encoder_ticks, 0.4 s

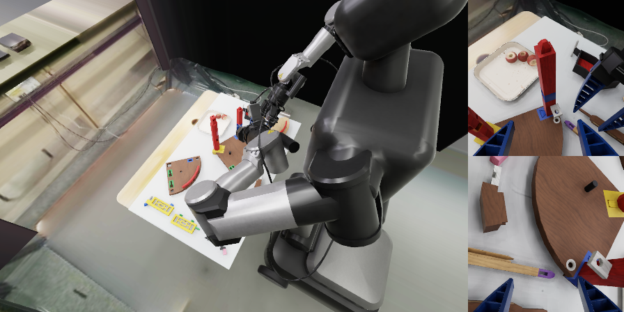R joints -51 -73 94 -98 22 -11 -58, 317 -181 70, 22 63 -75, 89 19 42, 54. L joints -61 42 -89 -132 -5 65 14, 322 -78 220, 58 -60 -55, -73 -69 -1, 53. Camera 104 436 910, 24 -45 -86, -88 -47 0
1469,1213,3114,928,2302,1926,1387,54,1355,2531,1038,548,1996,2782,2211,53

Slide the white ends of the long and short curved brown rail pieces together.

1447,1245,3145,984,2266,1816,1456,54,1357,2726,986,511,1956,2528,2244,54
